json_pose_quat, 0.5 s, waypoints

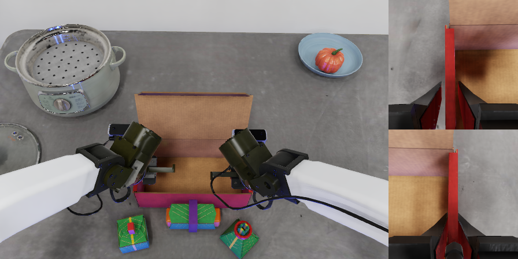R 324 -118 48, 47 -1 -88, -2 -100 1, 8. L 335 123 48, 47 0 -88, -1 -100 0, 17. Camera 1 9 689, 57 -1 -82, -1 -100 1
{"right": {"position": [0.324, -0.118, 0.048], "rotation": [0.005, 0.971, -0.007, 0.240], "gripper": 0.008}, "left": {"position": [0.335, 0.123, 0.048], "rotation": [0.001, -0.971, 0.008, -0.240], "gripper": 0.017}}

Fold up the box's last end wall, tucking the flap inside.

{"right": {"position": [0.352, -0.118, 0.049], "rotation": [0.002, 0.970, -0.009, 0.242], "gripper": 0.000}, "left": {"position": [0.335, 0.123, 0.051], "rotation": [0.001, -0.970, 0.006, -0.242]}}
